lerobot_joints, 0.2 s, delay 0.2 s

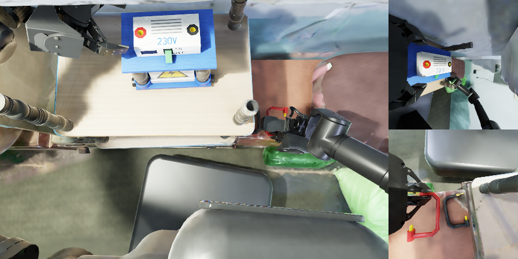R joints -29 -47 81 -81 -8 26 34, 316 -262 -261, 0 20 -98, 99 -11 -2, 11. L joints -93 72 -103 -98 65 7 -59, 469 210 224, 8 -87 -49, -100 -10 0, 100. Camera 168 55 730, 16 1 -99, 5 -100 0
{"right_j1.pos": -28.6, "right_j2.pos": -47.1, "right_j3.pos": 80.8, "right_j4.pos": -80.7, "right_j5.pos": -7.7, "right_j6.pos": 26.5, "right_j7.pos": 33.7, "right_grip.pos": 10, "left_j1.pos": -93.0, "left_j2.pos": 71.9, "left_j3.pos": -102.7, "left_j4.pos": -97.8, "left_j5.pos": 64.7, "left_j6.pos": 7.3, "left_j7.pos": -58.6, "left_grip.pos": 95}

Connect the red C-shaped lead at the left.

{"right_j1.pos": -28.7, "right_j2.pos": -47.6, "right_j3.pos": 80.6, "right_j4.pos": -81.5, "right_j5.pos": -8.0, "right_j6.pos": 26.6, "right_j7.pos": 33.9, "right_grip.pos": 0, "left_j1.pos": -93.0, "left_j2.pos": 71.9, "left_j3.pos": -102.7, "left_j4.pos": -97.8, "left_j5.pos": 64.7, "left_j6.pos": 7.3, "left_j7.pos": -58.6, "left_grip.pos": 96}
